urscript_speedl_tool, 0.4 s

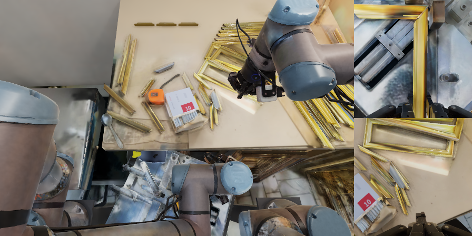R 220 536 322, 0 100 0, 93 0 -36, 0. L 144 764 47, 0 100 0, -40 0 92, 21. Camera 757, 1 92 40, 100 -1 0

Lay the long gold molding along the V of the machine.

speedl(in_tool([0.000, 0.000, 0.000, 0.00, 0.00, 0.00]), a=5) # right
rq_move(255) # right
speedl(in_tool([0.014, 0.006, 0.004, 0.00, 0.00, 0.00]), a=5) # left
rq_move(255) # left
